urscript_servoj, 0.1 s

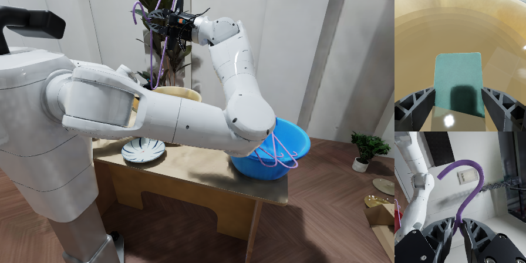R joints -33 -27 57 -103 51 -38 53, 375 -83 582, -3 99 14, 34 -12 93, 14. L joints 5 -55 13 -75 -100 31 11, 616 82 141, 53 -35 -77, -51 -86 4, 58. Camera -286 -516 637, 79 33 -51, 38 -92 0
servoj([-0.5729, -0.4695, 0.9897, -1.7936, 0.8921, -0.6639, 0.9213]) # right
rq_move(209) # right
servoj([0.0930, -0.9617, 0.2319, -1.3052, -1.7370, 0.5492, 0.1968]) # left
rq_move(69) # left

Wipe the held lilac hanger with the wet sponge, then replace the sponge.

servoj([-0.5729, -0.4714, 0.9899, -1.7928, 0.8921, -0.6634, 0.9213]) # right
rq_move(255) # right
servoj([0.0807, -0.8724, 0.1840, -1.3797, -1.6992, 0.5282, 0.1082]) # left
rq_move(200) # left
